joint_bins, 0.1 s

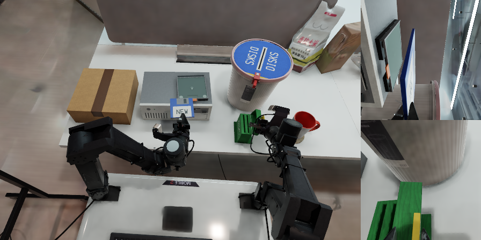R joints -15 52 20 4 -22 10, 307 -320 128, 87 14 -47, -2 -95 -32, 17. L joints -76 100 38 68 -73 -83, 258 5 194, 100 -3 -3, 3 1 100, 3. Camera -186 -9 864, 54 3 -84, 6 -100 1

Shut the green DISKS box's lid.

152 128 131 124 162 117 48 128 128 128 128 128 128 0
